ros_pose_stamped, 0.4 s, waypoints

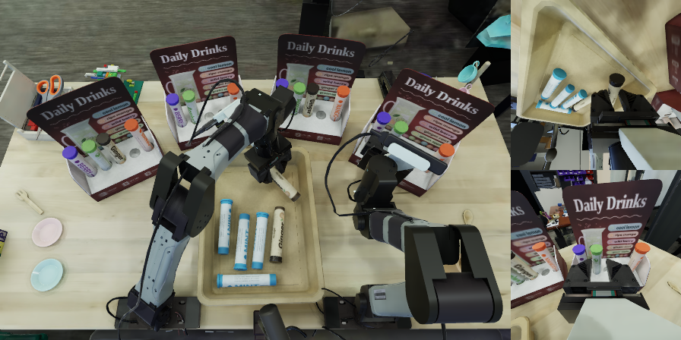R 405 -348 132, 83 -53 -19, -55 -84 -5, 38. L 345 -33 63, -13 -15 -98, 63 -77 3, 27. Camera -13 3 844, 43 1 -90, 0 -100 -2
right_pose: {position: {x: 0.4049, y: -0.3479, z: 0.1320}, orientation: {x: 0.734, y: -0.234, z: 0.616, w: 0.165}}
right_gripper: {position: 0.0382}
left_pose: {position: {x: 0.3446, y: -0.0326, z: 0.0631}, orientation: {x: 0.938, y: 0.334, z: -0.084, w: 0.048}}
left_gripper: {position: 0.0269}

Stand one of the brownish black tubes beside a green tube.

right_pose: {position: {x: 0.3667, y: -0.3220, z: 0.1309}, orientation: {x: 0.744, y: -0.224, z: 0.605, w: 0.171}}
right_gripper: {position: 0.0392}
left_pose: {position: {x: 0.3314, y: -0.0298, z: 0.1138}, orientation: {x: 0.963, y: 0.252, z: -0.081, w: 0.047}}
left_gripper: {position: 0.0093}
